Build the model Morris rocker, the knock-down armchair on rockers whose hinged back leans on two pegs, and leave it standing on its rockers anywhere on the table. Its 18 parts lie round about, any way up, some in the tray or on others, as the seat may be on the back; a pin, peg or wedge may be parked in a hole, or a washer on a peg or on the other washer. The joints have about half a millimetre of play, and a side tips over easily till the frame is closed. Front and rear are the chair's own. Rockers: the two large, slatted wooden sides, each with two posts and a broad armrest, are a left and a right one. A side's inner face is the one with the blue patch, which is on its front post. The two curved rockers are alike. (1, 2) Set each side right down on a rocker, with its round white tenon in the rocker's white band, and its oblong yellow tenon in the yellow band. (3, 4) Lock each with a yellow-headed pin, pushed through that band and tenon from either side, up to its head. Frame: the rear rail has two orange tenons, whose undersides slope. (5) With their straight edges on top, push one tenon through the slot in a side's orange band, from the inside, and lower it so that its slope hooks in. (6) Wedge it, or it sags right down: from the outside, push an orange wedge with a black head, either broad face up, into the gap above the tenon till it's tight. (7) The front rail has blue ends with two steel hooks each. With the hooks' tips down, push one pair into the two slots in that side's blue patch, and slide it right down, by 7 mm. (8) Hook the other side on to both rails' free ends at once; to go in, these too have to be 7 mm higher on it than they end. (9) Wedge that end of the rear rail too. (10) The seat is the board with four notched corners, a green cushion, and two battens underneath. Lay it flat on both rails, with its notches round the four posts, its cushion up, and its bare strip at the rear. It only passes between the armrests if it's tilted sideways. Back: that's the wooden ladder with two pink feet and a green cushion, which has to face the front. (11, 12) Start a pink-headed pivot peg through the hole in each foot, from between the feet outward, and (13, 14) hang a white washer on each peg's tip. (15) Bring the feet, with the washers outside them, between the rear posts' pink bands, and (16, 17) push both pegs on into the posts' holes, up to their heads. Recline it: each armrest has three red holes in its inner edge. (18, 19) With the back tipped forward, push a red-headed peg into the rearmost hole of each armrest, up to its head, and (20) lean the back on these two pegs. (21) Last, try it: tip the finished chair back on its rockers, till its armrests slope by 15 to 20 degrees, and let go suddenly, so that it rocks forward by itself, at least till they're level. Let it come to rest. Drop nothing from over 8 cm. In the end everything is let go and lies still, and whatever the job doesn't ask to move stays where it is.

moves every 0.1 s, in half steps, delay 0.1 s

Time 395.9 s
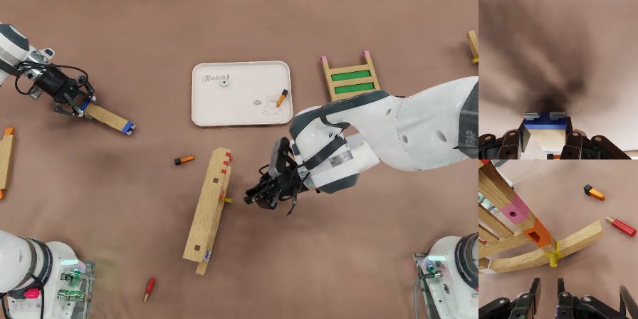C570 R500748312424563486519543588021e592604292 L385758383562571466549499587038e374621332

hold
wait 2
L498498500500500500530
L498498500500500500530
L498498500500500500530
L498498500500500500525
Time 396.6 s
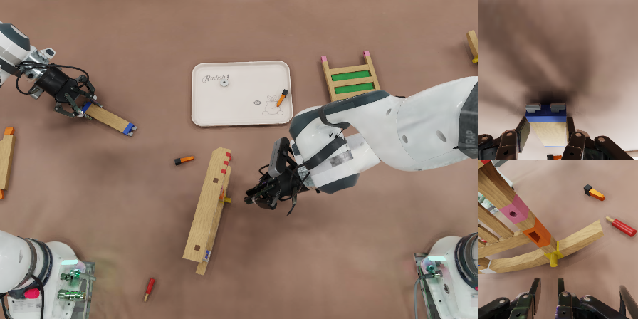C570 R500748312424563486519543588021e592604292 L385758383562571466549499587055e374621332

L498498498500500500513
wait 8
L498496498
L496494500
L494490502
L492486504
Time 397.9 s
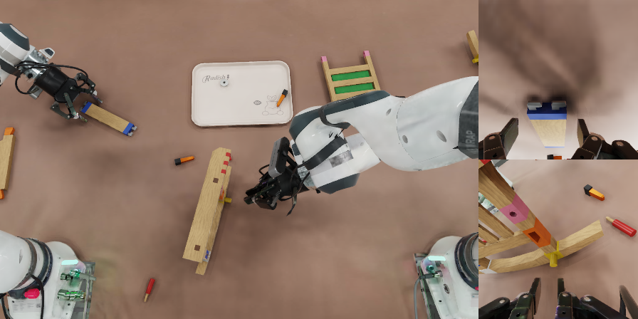C570 R500748312424563486519543588021e592604292 L384758384561571466549499587068e374621332

L486478508
L482470510
L474460514
L468454516
L464456514
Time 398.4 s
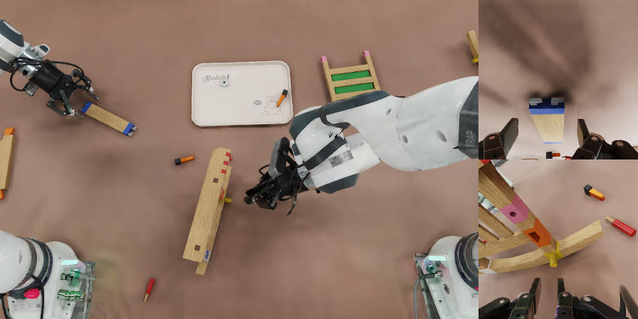C570 R500748312424563486519543588021e592604292 L382754386562571468548498588068e374620332

L464458512
L470472504496504502500
L478482498494504502500
L484490494494502502500
L488494492494502504500
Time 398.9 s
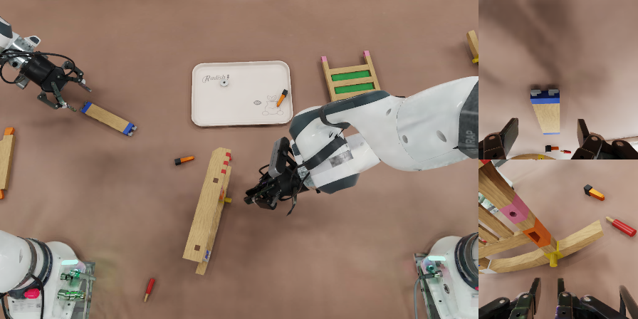C570 R500748312424563486519543588021e592604292 L379749388563571468548496588068e373619331

L488494492494502504500
L488494492494502504500
L490492496494500502500
L494492500
L500494502
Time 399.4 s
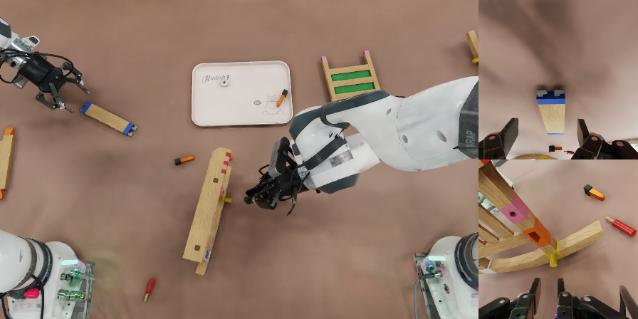C570 R500748312424563486519543588021e592604292 L377749387561571466549499587068e372619331

hold
L504500500
L504502498
hold
hold
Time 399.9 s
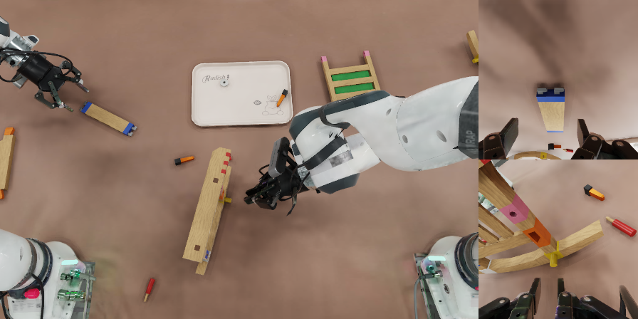C570 R500748312424563486519543588021e593603292 L377748388562571466549500587068e371619331

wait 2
R510482504502500500500 L484502492502508502500
R522464508504498498500 L468502486504516502500
R530438516508494494500 L450500478506526504500
R538418522512492490500 L436498476510532502500
R536420522510492490500 L442496478510530500500
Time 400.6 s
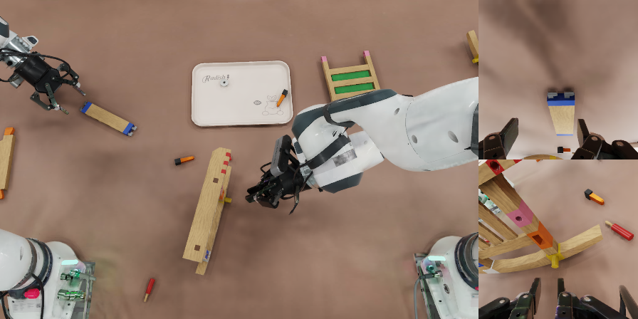C570 R502742314425565487518540590021e597600289 L372749384556573461557501582068e371618331

R524412522512490488500 L438496478510532500500
R516412520516486484500 L434496474512534500500
R508420520516486484500 L438496474510534500500
R492418520518484482511 L436496474512536500500
R480420520520484480511 L434496472512536500500
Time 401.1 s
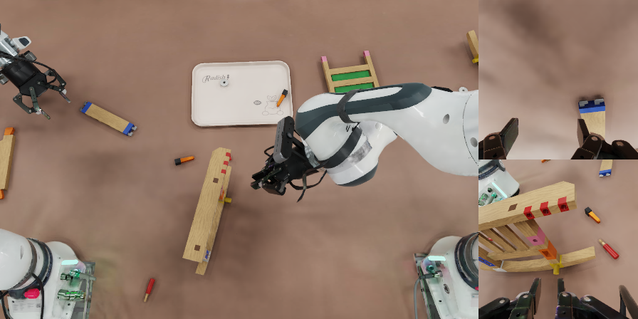C570 R504726318430571488513530595021e608594282 L360749379546576454571499570068e369618330

R474426522522484480511 L436496474512536500500
R460422524524484480500 L434498474512536502500
R448420528526484480500 L432500472512538502500
R444424530524486482500 L436502472512536502500
R438424530524486484500 L436502468514536502500
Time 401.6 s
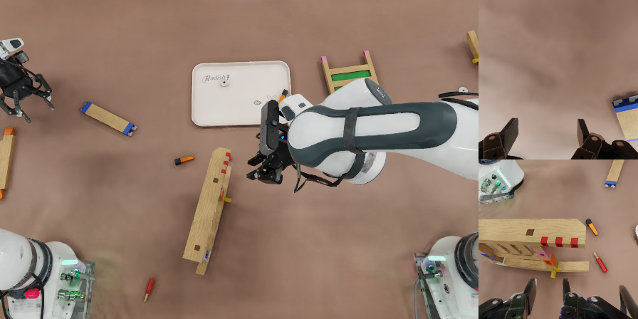C570 R501712321442581490504515599032e615591277 L348748375533579448585499553068e369617329

R436424532526484484500 L436502466514536502500
R438428532524486484500 L440500464514536500500
R438424532522484484500 L440500464514536500500
R438422532522484482500 L438500462514538500500
R444424534520484482500 L442500464512536502500
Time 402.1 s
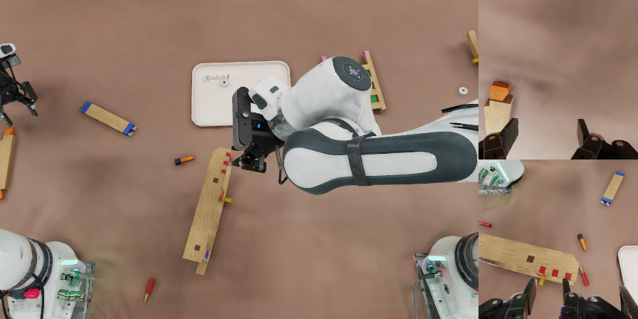C570 R492698325451587498494499600032e617591276 L335748370521582447594499535068e368615327

R446422542522484482500 L444500464512536502500
R448420546522484480500 L446498464512536500500
R450424548522486480500 L450498466512536500500
R452428550522488480500 L460498470510530500500
R452440550520490482500 L470498474508526500500
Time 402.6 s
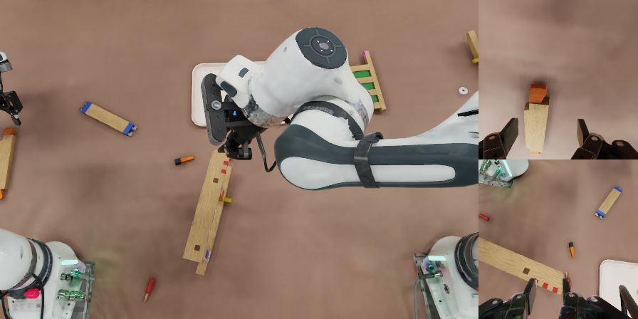C570 R486682328459591504482487597032e616591276 L323748365509585448599500517068e367612324

R454454548518492484500 L478498480508522500500
R454468544516494486500 L484500484506518500500e500482480
R456482540512496488500 L490500486506516498500
R458488536510496490500 L496500488506512498500
R460492532510498490500 L500500492506510496500
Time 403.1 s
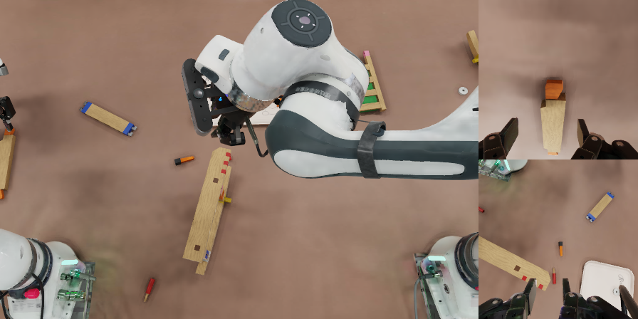C570 R483672331464593509475481595032e615591277 L319748363503586449600502509068e366610322

R462494532510498490500 L504500494504508496500
R462494530510498490500 L504502494504506496500
R462494528510498492500 L504502494504506496500
R462492528510498492500 L504502494504506496500
R464496528508500492500 L504502496504506496500
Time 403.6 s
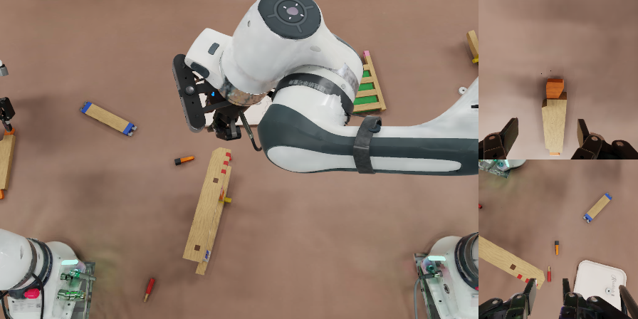C570 R482669332466593511472478593032e614592278 L319748362503586449600501508068e366609322

R468500526508500494500 L504500496
R468506526506502494500
R470510524506502494500
R472512524506502494500
R472512524506502494500
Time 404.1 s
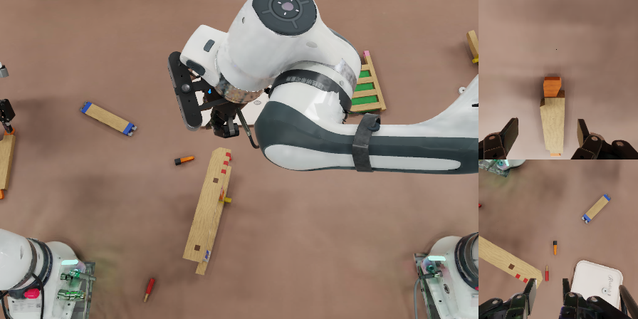C570 R481668333468594513471477593032e612592279 L320748361504587451600499506068e366608320

R472510520
R474506516
R482500512
R492494508
R500492504
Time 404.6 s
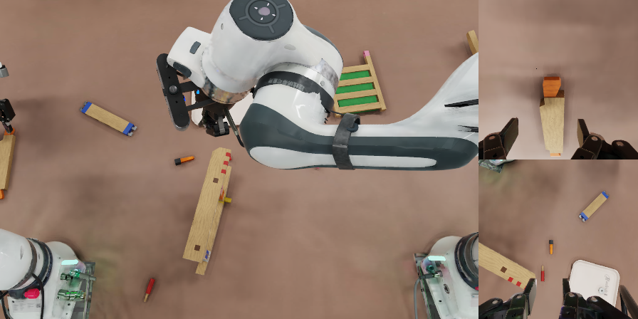C570 R477670336470594514471477593032e608594281 L320748362503587451600499506068e366608320

R506492500
R508494498
R508498496
R508498496
R510498496
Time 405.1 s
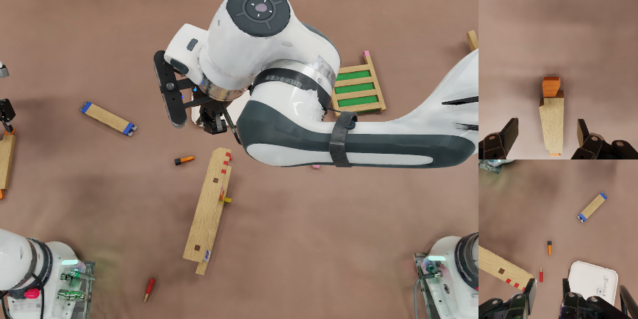C570 R477669336470594515471476593032e608594281 L320748362503587451600499506068e366608320

R510498498
R510498498
R508500498
R508500496
R508502496
R506504496
R504504498
hold
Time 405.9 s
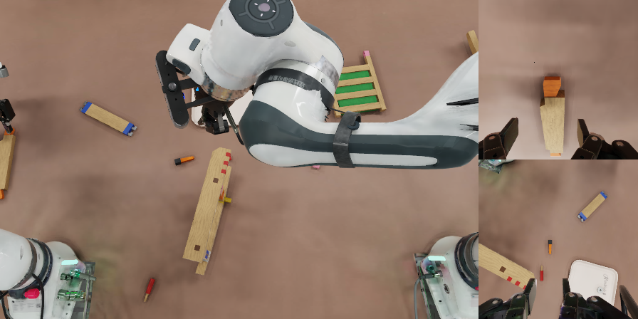C570 R478669336470594515471476593032e608594281 L320748361503587450600499505068e366608320

hold
hold
R496498502 L500500504
R496498502 L500500504
R496498502 L500500504
R496498502
R496498502
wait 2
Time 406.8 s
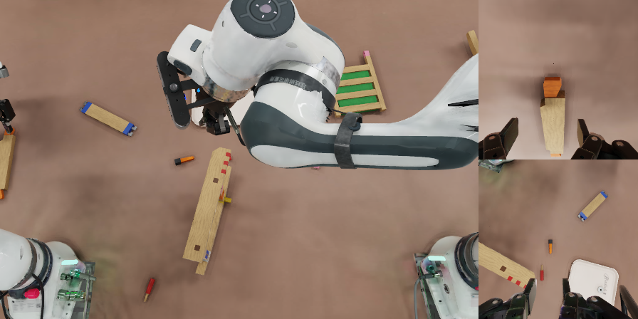C570 R478669336470594515471476593032e609593280 L320748362503587451600500505068e366609321

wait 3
L502506496
L504512492
L504524484
L506532480
L508530480
L510530478
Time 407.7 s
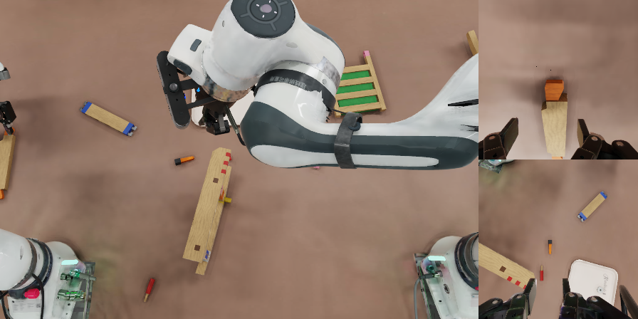C570 R478669336470594515471476593032e609593280 L319751360502586450600501505068e367610322

L510526478
L512524480
L514522482
L514520482
L514520482
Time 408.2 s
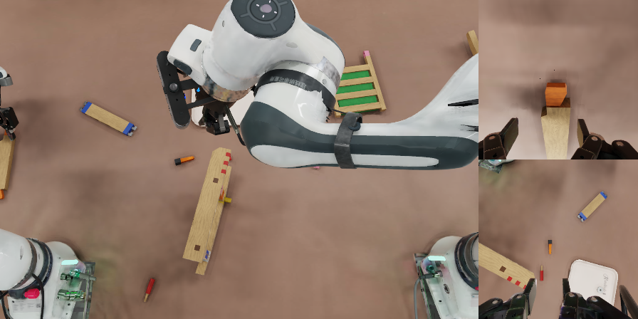C570 R478669336470594515471476593032e609593280 L319755358502586449600502506068e367611324

L514518484
L514516486
L514514488
L514512488
L514508490
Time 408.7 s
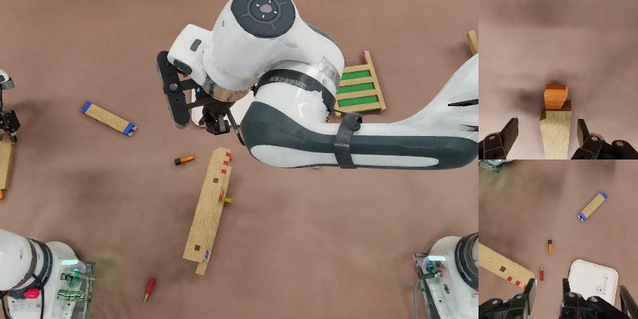C570 R478669336470594515471476593032e609593280 L319757357501586449600502506068e367612324

L514506490
L514506492
L514506492
L512504492
L508500494
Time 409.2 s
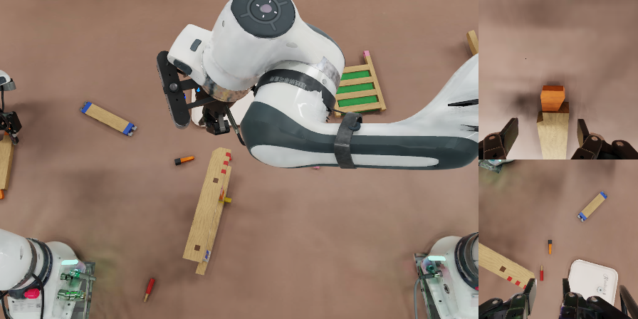C570 R478669336470594515471476593032e609593280 L320758356502586450600501506068e367612325

L504496496
L502494498
L502492500
L502492500
L504494500
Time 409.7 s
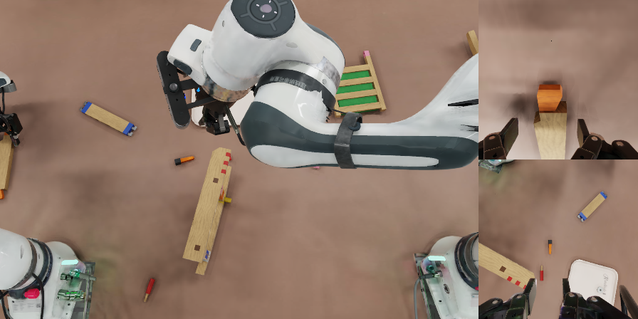C570 R478669336470594515471476593032e609593280 L320758356503587450600500506068e367612324

hold
hold
hold
hold
hold
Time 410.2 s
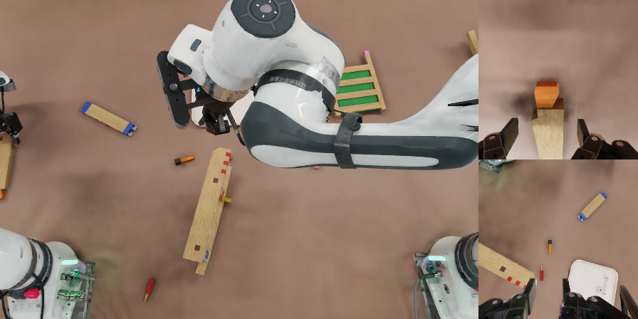C570 R478669336470594515471476593032e609593281 L321757356504587451600499506068e366611323

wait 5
L496502500498500502460
L496502500498500502460
L496502500498500502460
L496502500498500502460
L496502500498500502460
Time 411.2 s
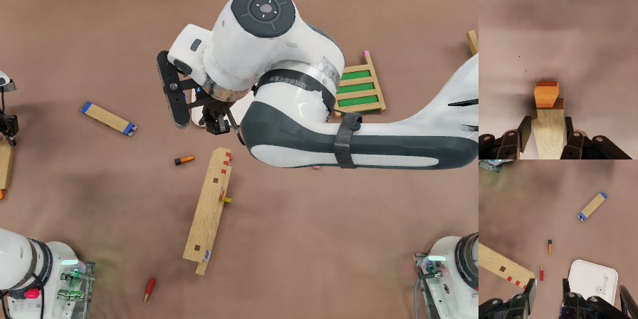C570 R478669336470594515471476593032e609593281 L321757356504587451600499506036e366611323

L496502500498500502464
L496502500498500502464
L496502500498500502464
hold
hold
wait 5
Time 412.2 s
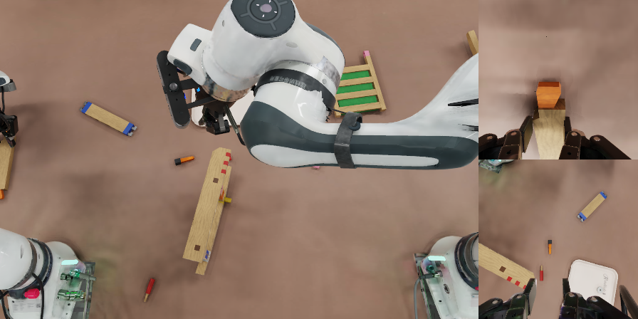C570 R478669336470594515471476593032e609594281 L321757356504587450600499506036e366611323

hold
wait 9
R522504506498504500500 L496496500
R542506512498510500500 L496490500
R570510520496514498500 L496478500
R596514523496518498500 L496464500
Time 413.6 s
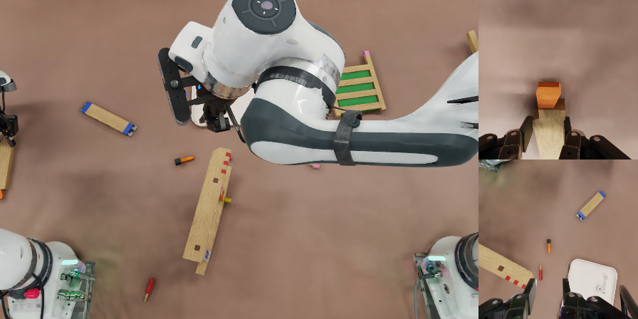C570 R479670338470594515473477593032e610593281 L321757356503586450600500506036e367611324

R604512517496520498500 L500458502
R616510513496522498500 L514446500500498500490
R620508509496524498500 L526436498498496500490
R622508507494524500500 L536428498498494498490
R624510507494526500500 L552424494496488500490
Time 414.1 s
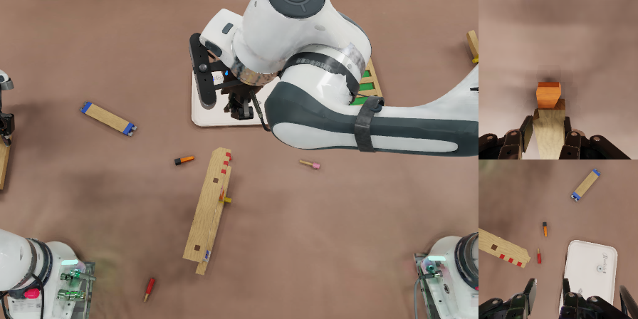C570 R494672345474595516482479596032e616591279 L320753356501585447600503507036e368610322

R626512509494526500500 L562426490494484502490
R624512509496526500500 L570430488490482504490
R622514507496526500500 L580436487488480506490
R622514507496526500500 L584440485486478508490
R620514505496526500500 L586442485484476510490
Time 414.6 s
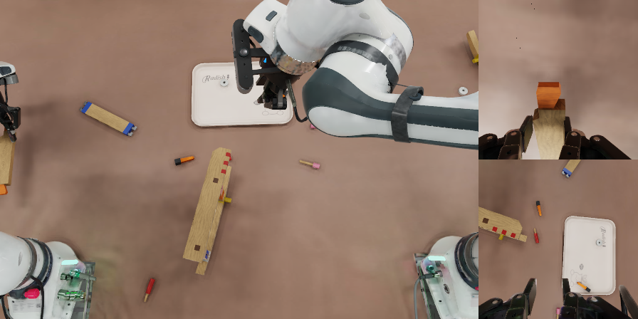C570 R512674351478596516493482598032e625590275 L331745354502580440598511518036e371607319

R620512507496526500500 L588444485484476508490
R620512507494528500500 L592444487484474508490
R618512505494528498500 L594446489486474506490
R618514505494526498500 L600446489486472504490
R620514503494526498500 L604448491486470504490
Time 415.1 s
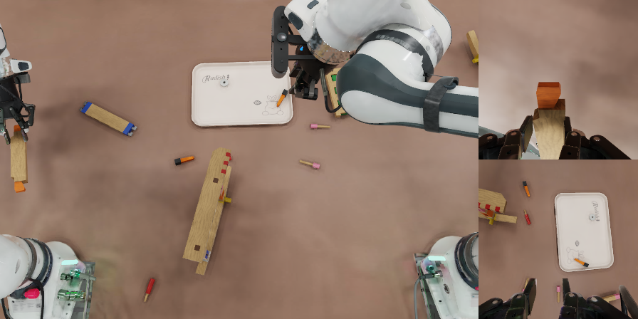C570 R529677357481597516505484599032e632589271 L343739351502572430592525529036e376607319

R618514501494526498500 L604450491486470504490
R620514501494526498500 L606450491486470504490
R620514499496526498500 L606452491486470502490
R618514499496526498500 L604452491486470502490
R618514499496526496500 L604454493484470502490
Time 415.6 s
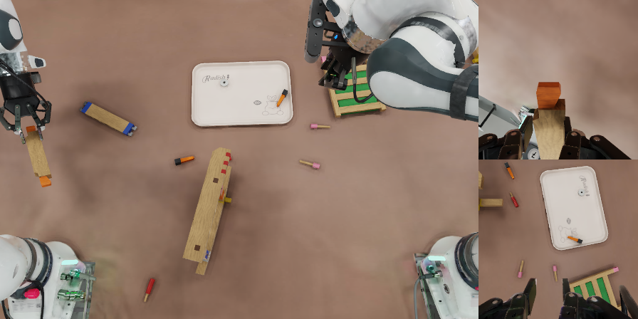C570 R547679363484598516517487598032e637589267 L358732349508564424583538540036e379607318

R618514501496526496500 L604454493484470504490
R616514501496526496500 L602454493484472504490
R618514503496526494500 L602456493484472504490
R620514503496524494500 L604456493482470504490
R618514503498524494500 L602456493482470504490
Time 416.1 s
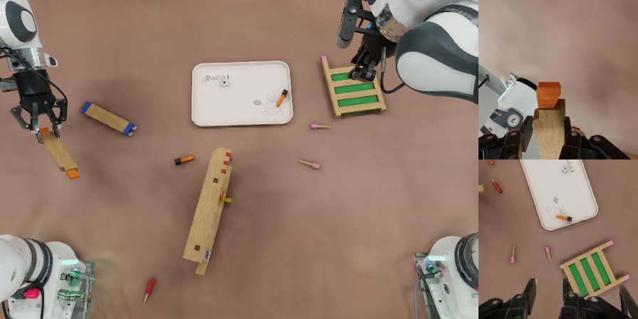C570 R564682368487598513530491595032e640589264 L373726347515556418572550548036e382608318

R618514503498524494500 L602454493482470502490e498496494
R620514503498522492500 L602454495482472502490e496494492
R618514501498522492500 L602452495482472502490
R618514501498520492500 L602450495482470502490
R616514501498520492500 L600448495482468502490
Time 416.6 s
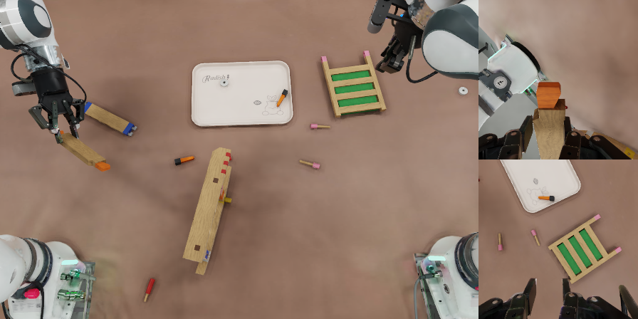C570 R581684374490599512543493590032e642589263 L389722344524547415558563551036e384608318

R614514501498520492500 L598448495484468502490
R614516501498520490500 L602446495482468504490
R614516501498518490500 L606444493482468504490
R604516499498516492500 L602446493484472504490
R592516497498514492500 L604442491484472504490
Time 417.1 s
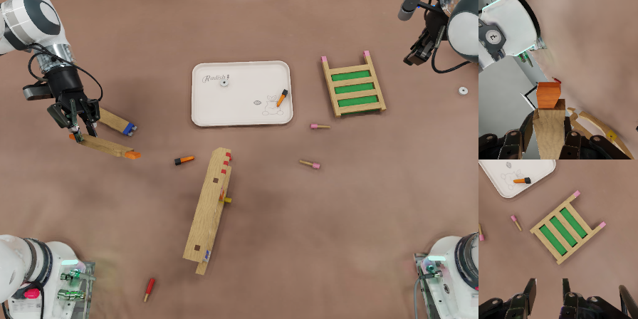C570 R599686379494599511554494584032e642590262 L403717343535539415542575551036e385608318

R580516495498512492500 L608440487482470504490
R566514492498510492500 L598440487484470502490
R530512482498502492500 L600436483484470502490
R498512474500496494500 L604434481482468502490
R482510470500492494500 L596432479484468500490
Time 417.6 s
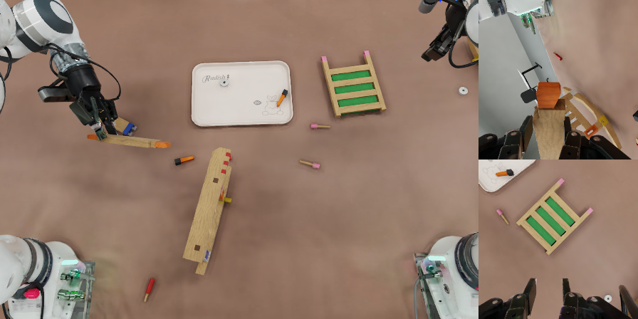C570 R607686381495599511559494581032e642590262 L419712342544533416526584547036e388608317

R456510462502486494500 L598430477484468500490
R434508456502482496500 L598428475484466502490
R426506454504482498500 L596428477486468502490
R418504451504482500500 L596430477486468502490
R414504451506484502500 L596432479488468502490
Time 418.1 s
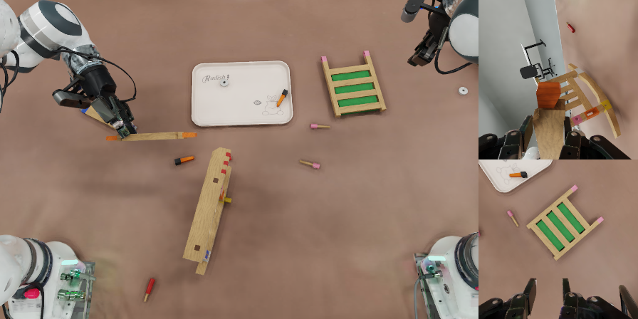C570 R596686378496599511550492586032e641590262 L433706340554526420512592538036e389605313

R410504449506484504500 L596434479488466504490
R406504447506484506516 L594436479488466504490
R406502447504486506516 L592434479488466504490
R408502447504486506516 L588434479488466504490
R408502449504486506505 L578438481490470502490
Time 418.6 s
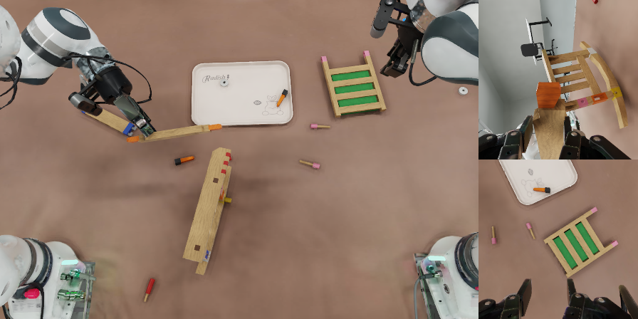C570 R578685372493599514538490592048e640589262 L448701338564523427498596528036e388602308

R408502451504486506500 L568440482492474500490
R408504455504486506500 L558442484494476498490
R406506457504486506500 L544450490498480496490
R404506459502486506500 L530454492502484492490
R404506461502486504500 L522458494504486490490
